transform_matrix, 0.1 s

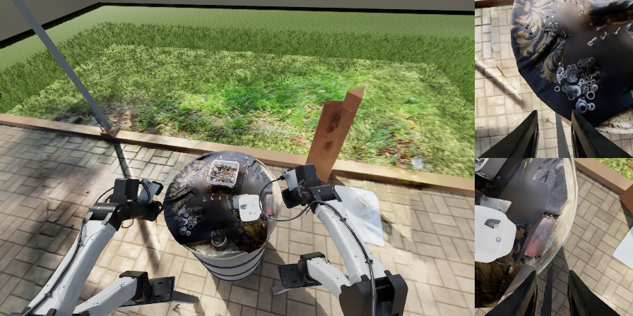R 261 -273 175, 47 14 -87, 29 -96 0, 30. L 260 251 185, 46 -19 -87, -38 -92 0, 34. Camera -84 -56 877, 63 -3 -78, -9 -100 -3
right matrix: 0.834 0.287 0.471 0.261 0.248 -0.958 0.144 -0.273 0.493 -0.004 -0.870 0.175; gripper: 0.030
left matrix: 0.803 -0.385 0.455 0.260 -0.332 -0.923 -0.194 0.251 0.495 0.005 -0.869 0.185; gripper: 0.034

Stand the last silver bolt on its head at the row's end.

right matrix: 0.833 0.287 0.472 0.262 0.248 -0.958 0.145 -0.273 0.494 -0.004 -0.869 0.175; gripper: 0.031
left matrix: 0.845 -0.241 0.478 0.249 -0.207 -0.971 -0.123 0.266 0.494 0.005 -0.870 0.173; gripper: 0.035
